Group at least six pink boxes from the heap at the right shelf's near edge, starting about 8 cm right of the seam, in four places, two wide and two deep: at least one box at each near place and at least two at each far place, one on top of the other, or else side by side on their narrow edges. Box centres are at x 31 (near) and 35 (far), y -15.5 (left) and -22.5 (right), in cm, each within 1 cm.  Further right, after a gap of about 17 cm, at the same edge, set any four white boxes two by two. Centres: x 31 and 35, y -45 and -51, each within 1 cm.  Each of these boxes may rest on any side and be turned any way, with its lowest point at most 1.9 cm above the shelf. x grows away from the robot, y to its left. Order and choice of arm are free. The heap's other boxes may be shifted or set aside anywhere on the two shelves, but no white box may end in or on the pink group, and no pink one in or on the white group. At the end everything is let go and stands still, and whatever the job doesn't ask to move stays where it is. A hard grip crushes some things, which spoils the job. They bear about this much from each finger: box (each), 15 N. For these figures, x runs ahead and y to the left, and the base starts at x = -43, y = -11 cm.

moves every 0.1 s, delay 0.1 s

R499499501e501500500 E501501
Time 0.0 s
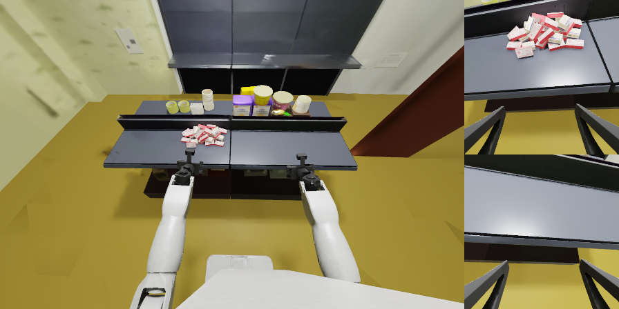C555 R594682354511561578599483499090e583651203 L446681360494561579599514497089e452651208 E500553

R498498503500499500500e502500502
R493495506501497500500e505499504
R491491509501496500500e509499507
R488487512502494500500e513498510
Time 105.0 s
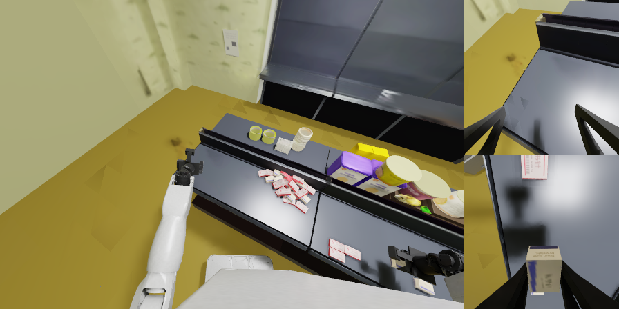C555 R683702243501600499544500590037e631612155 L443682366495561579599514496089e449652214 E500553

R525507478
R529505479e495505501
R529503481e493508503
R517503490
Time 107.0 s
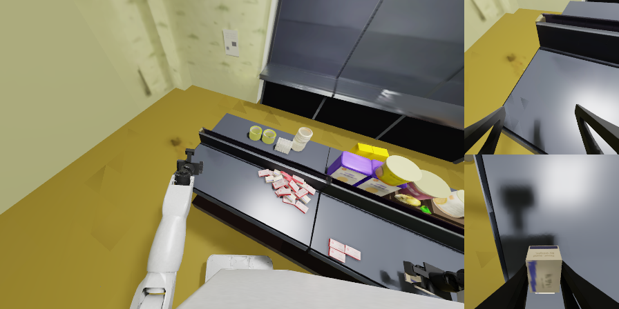C555 R699714231500600499545501589037e625622161 L443682366495561579599514496089e448652214 E500553

R500503499
R499505499
R499508499
R499510500
R500511500
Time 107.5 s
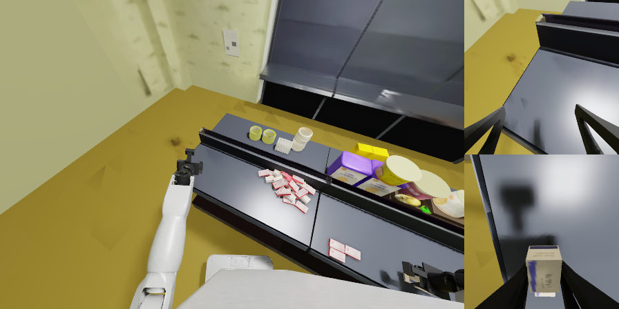C555 R699716231500600499545501589037e624622162 L443682366495561579599514496089e448652214 E500553

R500512501
R500512501
R500511502
R501507502
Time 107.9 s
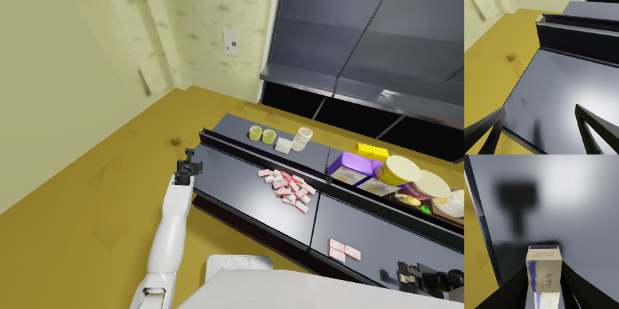C555 R698721230500600499545501589037e624624164 L443682366495561579599514496089e448652214 E500553

R501505501
R501502501501500499510
R500501501500500499510
R499500500500500500507
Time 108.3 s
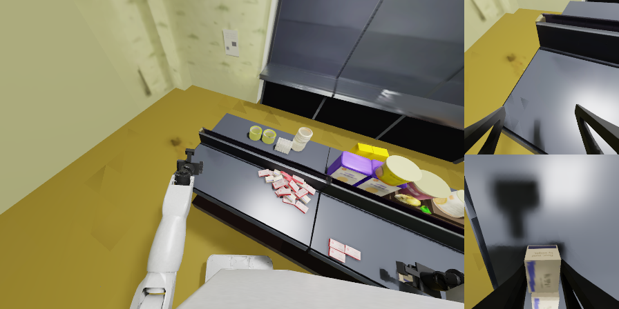C555 R699722231501600500545500589042e624624165 L443682366495561579599514496089e448652214 E500553

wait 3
R500499498
R499498497
R499494497
R499492497
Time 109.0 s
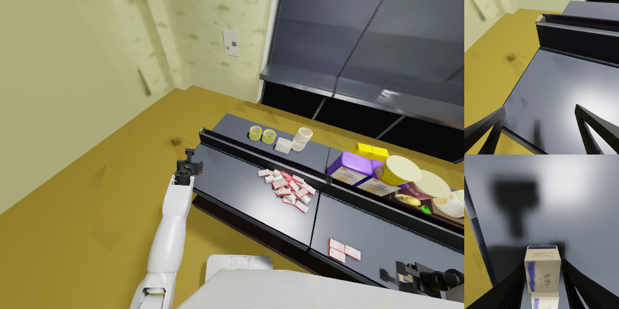C555 R699722231501600500544500590046e624624164 L443682366495561579599514496089e448652214 E500553

R500487498
R500484499
R500480499
R499478498
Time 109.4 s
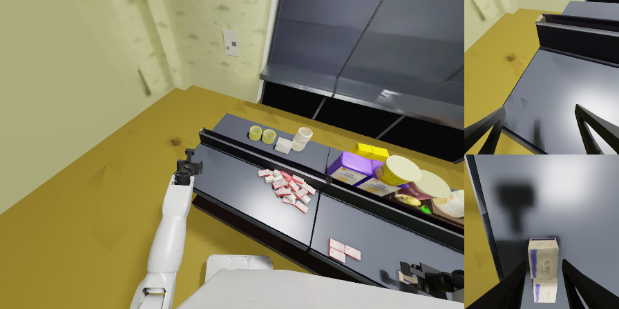C555 R699716231501600500544500590046e624623162 L443682366495561579599514496089e448652214 E500553

R499483498
R499488498
R499494498
R499499498e496504501
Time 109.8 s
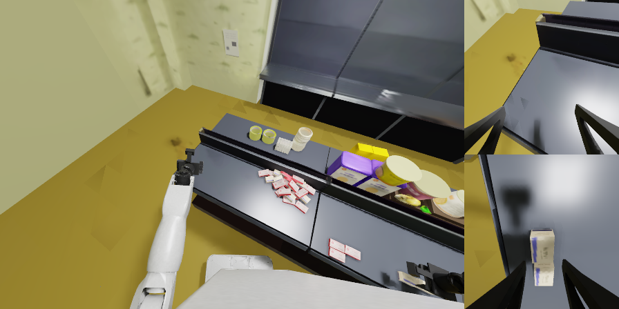C555 R699710231501600500544500590046e624621159 L443682366495561579599514496089e448652214 E500553

Re496505502
hold
hold
hold
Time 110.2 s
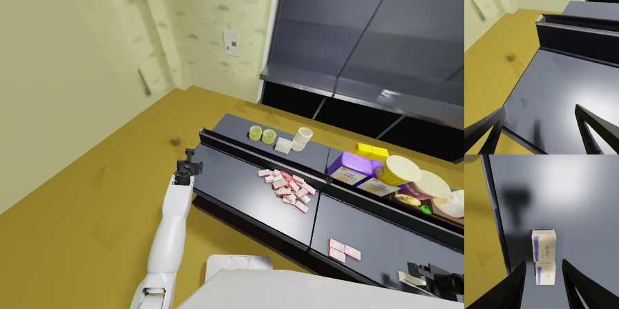C555 R699710230501600500545500589046e623622159 L443682366495561579599514496089e448652214 E500553

hold
R496499504
R491499507
R483498515500502500500
R477497519
R472496524501502501500
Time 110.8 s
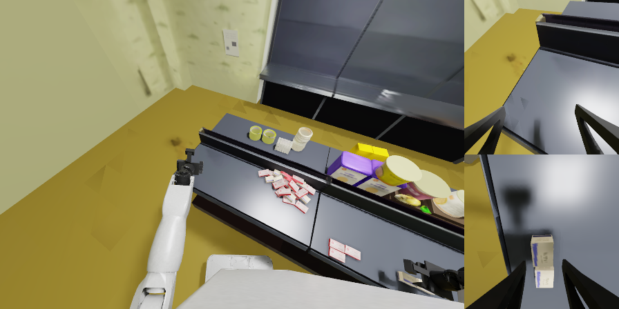C555 R695709233501600499546500589046e622623160 L443682366495561579599514496089e448652214 E500553

R472495524500502501500
R472496524500503500500
R472496525501503500500
R471497524
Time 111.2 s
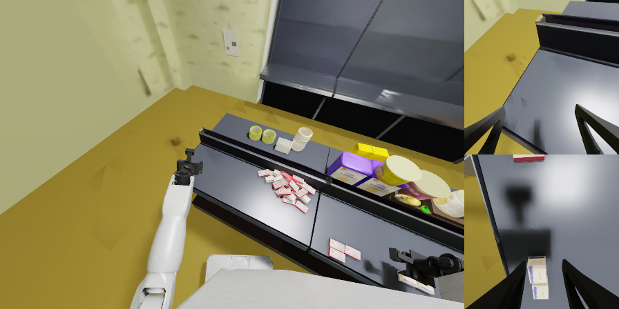C555 R684708243500600499549501587046e618626161 L443682366495561579599514496089e448652214 E500553

R471497523500502501500
R472497524500503501500
R473496525500503500500
R472497525500503500500
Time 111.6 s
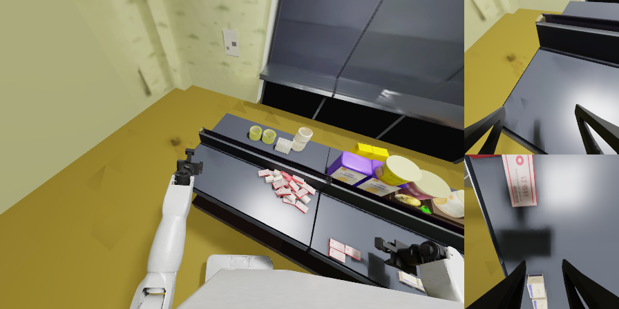C555 R673707252499600498552502585046e615630164 L443682366495561579599514496089e448652214 E500553

R471497525
R472498525501503500500e501503507
R472497525501503500500e503501507
R474496523500502500500
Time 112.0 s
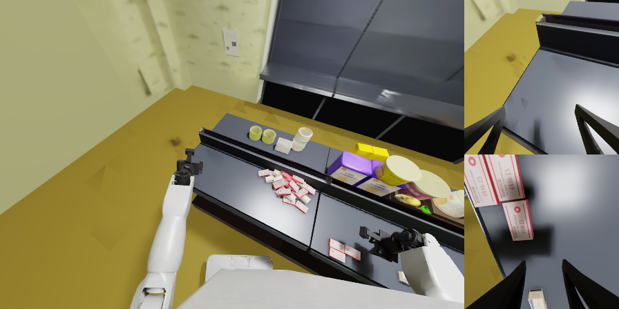C555 R660707261498600498555503583046e613633168 L443682366495561579599514496089e449652214 E500553

R477495525500502500500
R475496527501502500500
R472497527501502501500e504503513
R472497525500503501500e506502512
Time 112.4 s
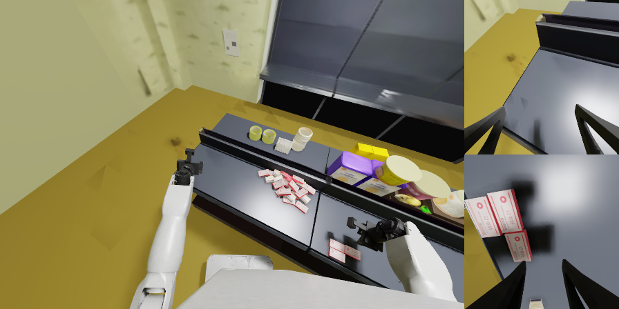C555 R650706271498600498558503581046e613635172 L443682366495561579599514496089e449652214 E500553

R474497524500502500500
R478495526501503499500
R475496527501503500500
R471498525e506502517
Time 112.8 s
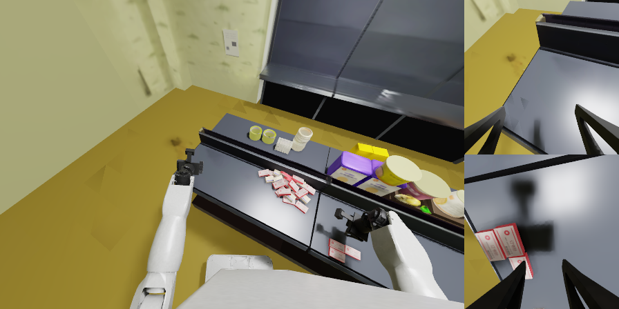C555 R640705279498600497561504579046e613636177 L443682366495561579599514496089e449652214 E500553

R471498524500503501500e509500517
R475497524
R481496527501503499500
R476497528501503500500
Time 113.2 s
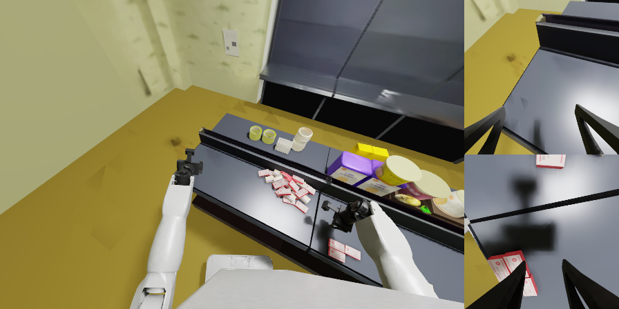C555 R628705288496600497564505577046e614638184 L443682366495561579599514496089e449652214 E500553

R472499525500503500500e498506522
R471500524e497506522
R474500525500502500500
R477499527
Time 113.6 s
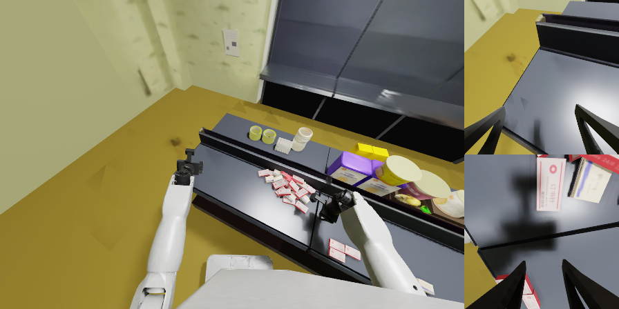C555 R616706298496600496566506575046e612641192 L443682366495561579599514496089e449652214 E500553

R475499527
R471502524500501501500
R474503522
R485501516
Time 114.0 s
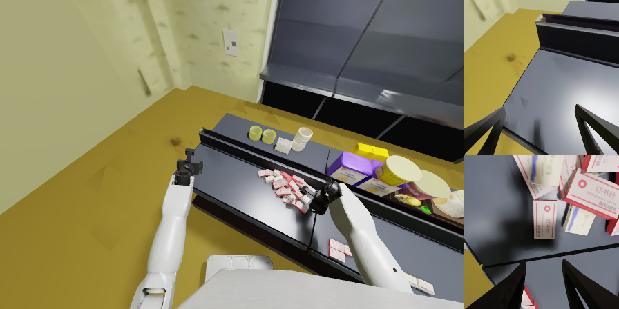C555 R607706307496600496567505574046e608644201 L443682366495561579599514496089e449652214 E500553

R489504512e482507510
R492509509e479508508
R489511506
R491510503
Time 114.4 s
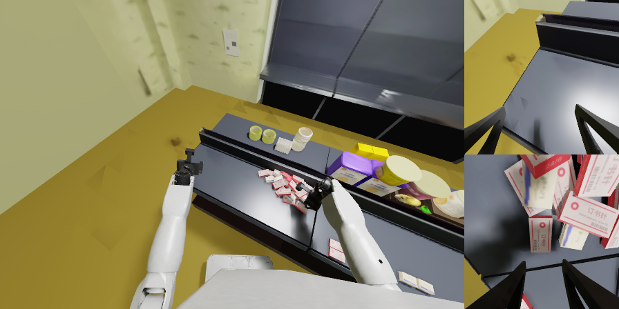C555 R603709311496600496568505573046e603646205 L443682366495561579599514496089e449652214 E500553

R498509502
R502509501501501500500e486504500
R501508501e484505500
R497508500
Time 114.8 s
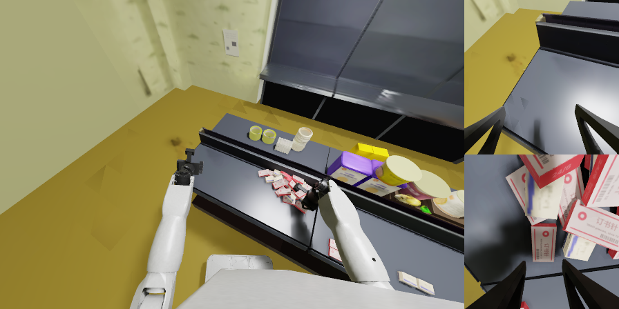C555 R603712312496600497568505573046e599647206 L443682366495561579599514496089e449652214 E500553

R495509499
R500508500
R501506500
R500503500e490503501
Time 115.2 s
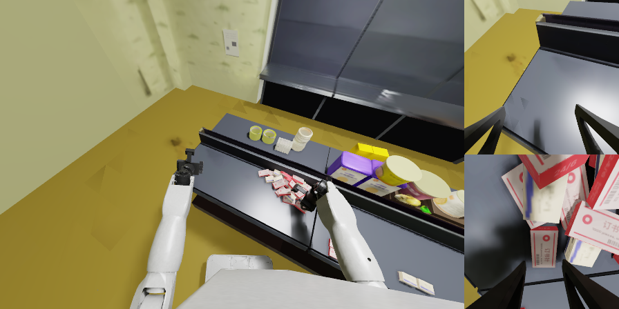C555 R602715312496600497568505573046e596648206 L443682366495561579599514496089e449652214 E500553

Re490503501
R498500501
R498500500
hold
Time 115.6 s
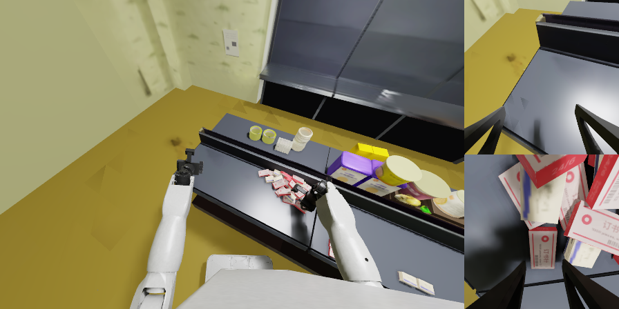C555 R602715312496600497568505573046e594649206 L443682366495561579599514496089e449652214 E500553

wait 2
R500502500
R499504500
R498508500
R498511500
R499513500e486503503
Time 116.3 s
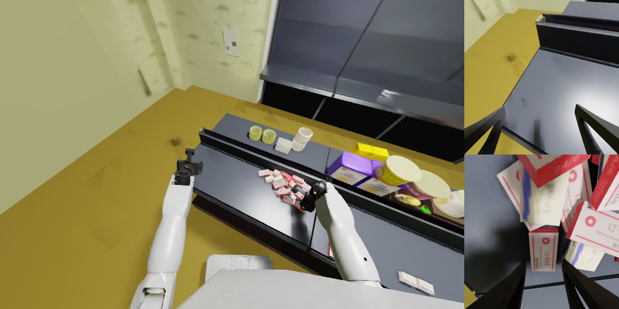C555 R602717312496600497568505573046e593649207 L443682366495561579599514496089e449652214 E500553

R499514500e485503503
R498512500
R498510500
R499505500500500500495
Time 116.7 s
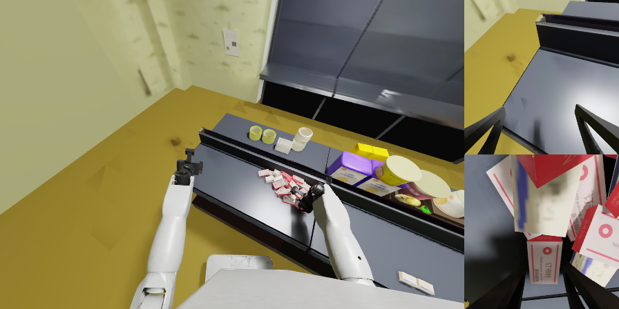C555 R602722312495600497568505573046e589650208 L443682366495561579599514496089e449652214 E500553

R500502501500500500495
R500500501500500500494
R499499501500500500495
hold
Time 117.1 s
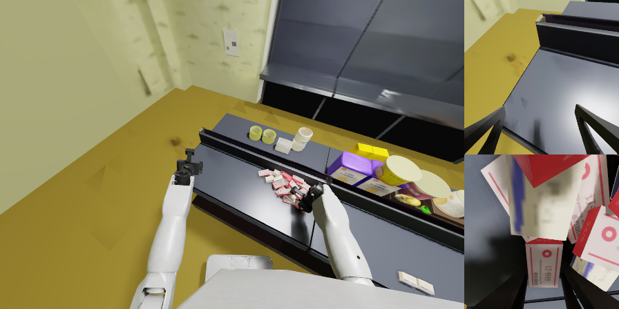C555 R602723312496600497568505573039e589650208 L443682366495561579599514496089e449652214 E500553

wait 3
R500499498
R501497496
R500491497
R500486497e499500497
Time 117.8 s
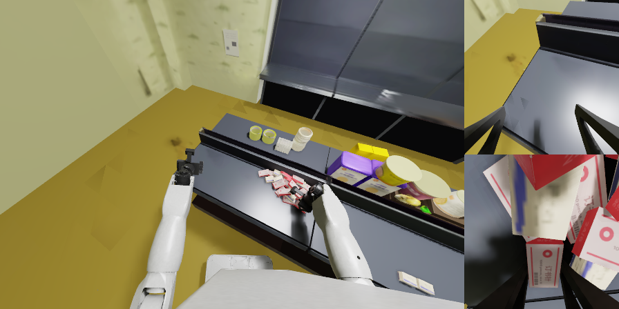C555 R601722312495600497568505573038e589650208 L443682366495561579599514496089e449652214 E500553

R501479499500498499500e503499496
R502474500501496498500
R501472500502491498500
R504472499502488497500
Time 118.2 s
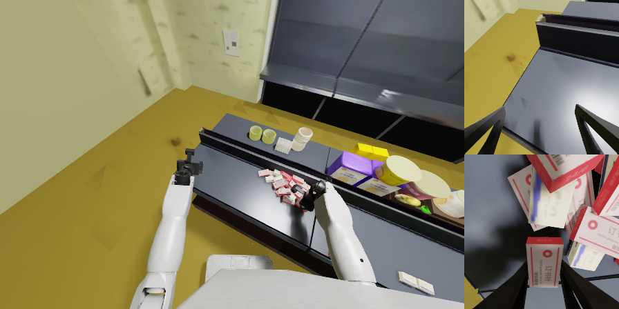C555 R600714312496600497565505576038e590650206 L443682366495561579599514496089e449652214 E500553

R506479498501491497500
R505485499501494497500
R503493499500497498500e513496498
R500499498e510497498
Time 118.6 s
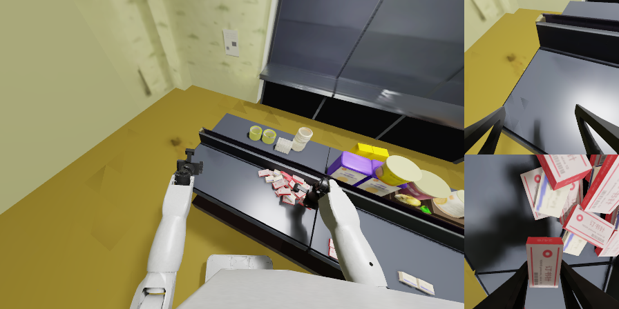C555 R601706312499600499556501583038e596648204 L443682366495561579599514496089e449652214 E500553

R502500498
R503499499
R502499499
R502500499
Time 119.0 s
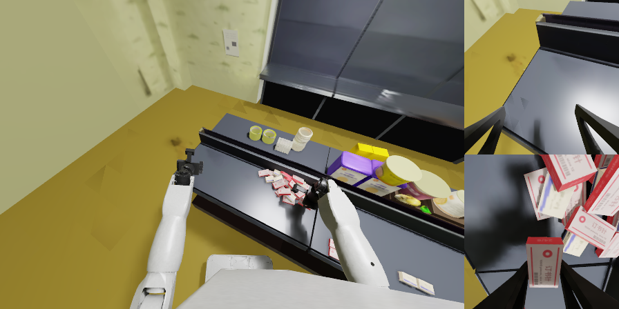C555 R601706312500600499555501583038e597648204 L443682366495561579599514496089e449652214 E500553

R502500499
hold
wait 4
R502499496
R505499492
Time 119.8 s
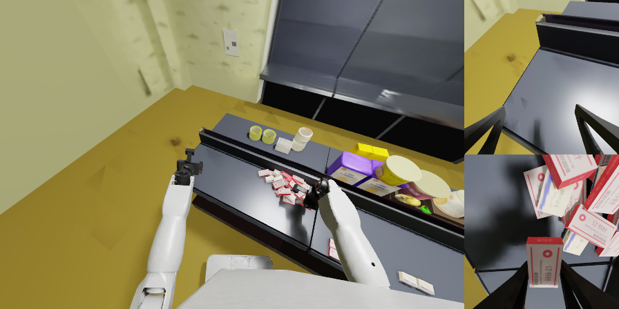C555 R601706311500600499555501583038e598648203 L443682366495561579599514496089e449652214 E500553

R511498483500499500500
R516497477500498500500
R520498472e525488472
R521499469500498499500e528486470
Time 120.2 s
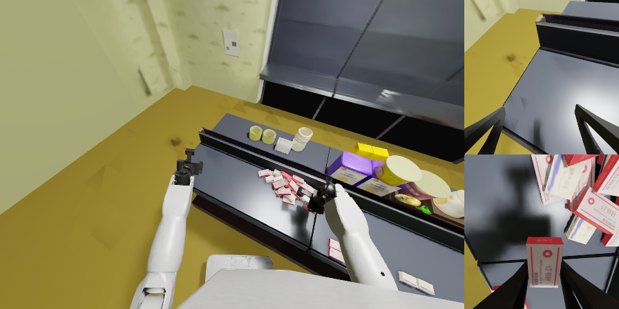C555 R605704305499600499555502584038e601646197 L443682366495561579599514496089e449652214 E500553

R525499469500497498500
R523500469
R518501469500498500500
R517501469499497500500e523482471
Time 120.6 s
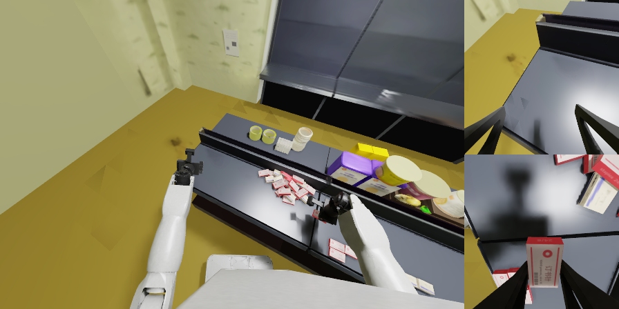C555 R614703293500600499553501585038e609641186 L443682366495561579599514496089e449652214 E500553

R518502468499497500500e526479472
R526500469500497498500
R525501470
R516504468499498500500
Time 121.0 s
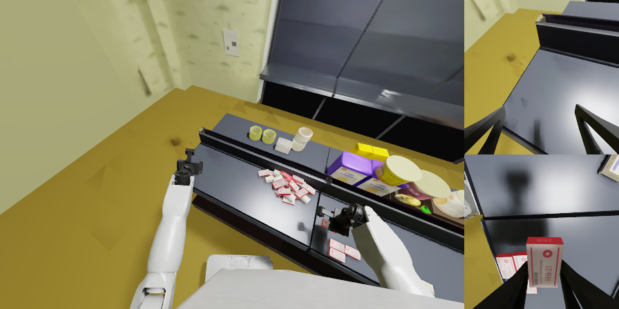C555 R623703282500600500550500586038e616634175 L443682366495561579599514496089e449652214 E500553

R514505467e511482473
R518504469500498500500e512481474
R523502469500497499500
R522503469
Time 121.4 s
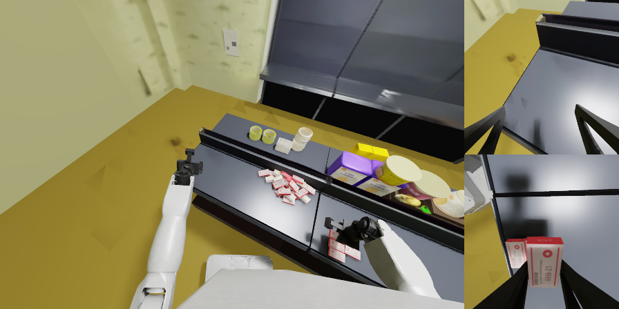C555 R629704270499600499548501588038e618628165 L443682366495561579599514496089e449652214 E500553

R516505468499498500500
R516505469500498500500
R518506469500498500500
R519507467
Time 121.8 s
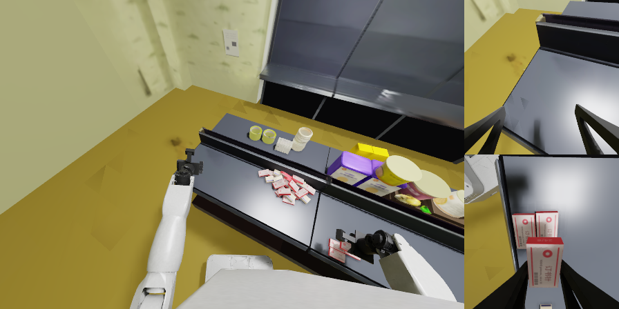C555 R637705259500600500546500589038e619622156 L443682366495561579599514496089e449652214 E500553

R516510468
R515510470
R509508480
R506510487499499501500e483507495
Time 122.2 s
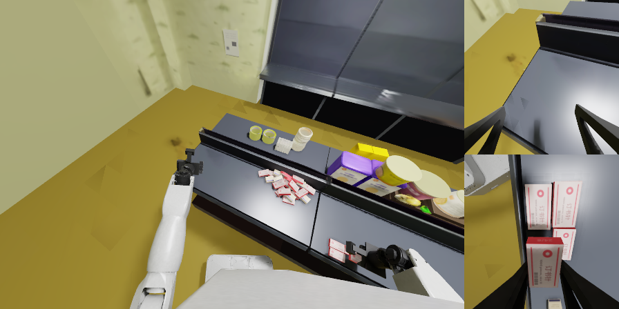C555 R643707248500600499545501589038e617618149 L443682366495561579599514496089e449652214 E500553

R504513491e480512498
R501512495
R498512497
R500511500
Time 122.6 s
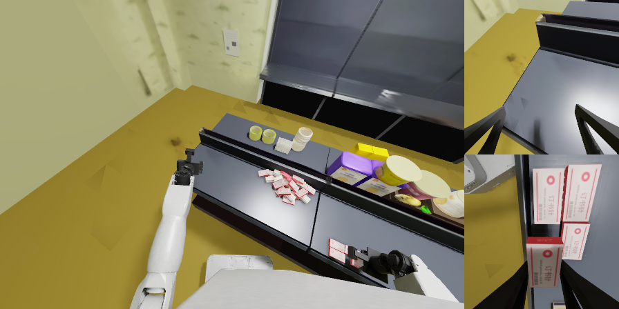C555 R645711244499600499544502590038e612621148 L443682366495561579599514496089e449652214 E500553

R500510502e487511504
R499509503e484512504
R496509503
R497509500
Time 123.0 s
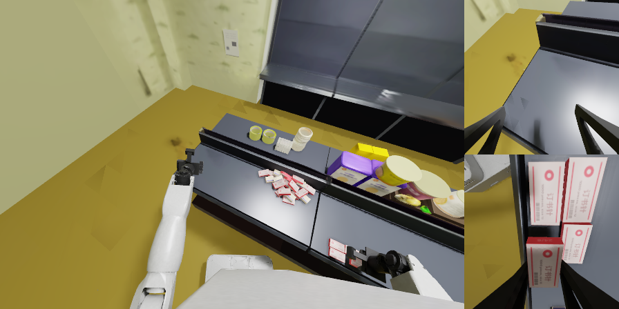C555 R646714245500600499544501590038e610623149 L443682366495561579599514496089e449652214 E500553

R499509500
R499507500e489507502
R498504502e490507502
R496502502
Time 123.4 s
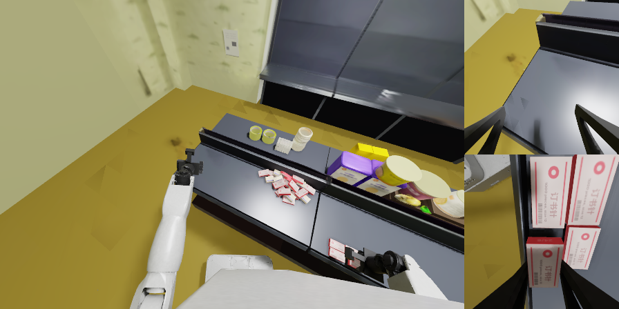C555 R646717244500600499544501590038e608625150 L443682366495561579599514496089e449652214 E500553

R498501500
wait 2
R500502499
R500503497
R500506498500500499500
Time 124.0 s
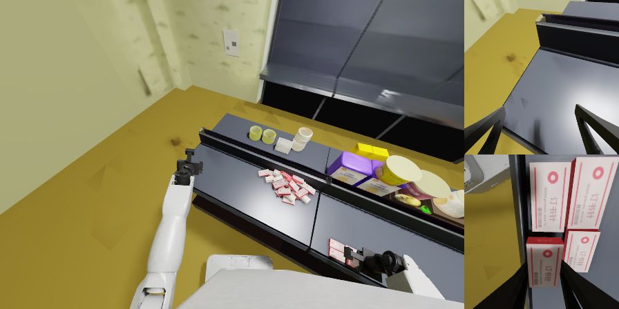C555 R645717244499600499544501590038e606626151 L443682366495561579599514496089e449652214 E500553

R500508500e490506502
R500511500e489508504
R497513502
R498510501
